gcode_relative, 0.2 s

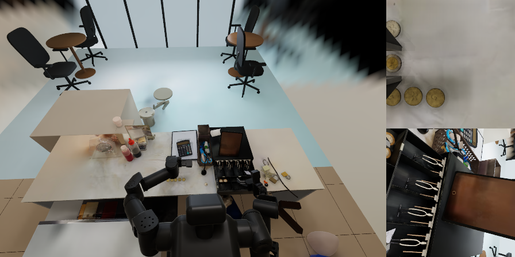R 366 -321 162, 81 23 -55, 28 -96 1, 107. L 466 160 26, 0 0 -100, -100 -1 0, 33. Camera -89 47 1243, 64 -2 -77, -4 -100 0

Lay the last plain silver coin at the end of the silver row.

T2 G91 G1 X-13.6 Y-33.0 Z7.8 A0.1 B0.1 C-1.8 S36.5
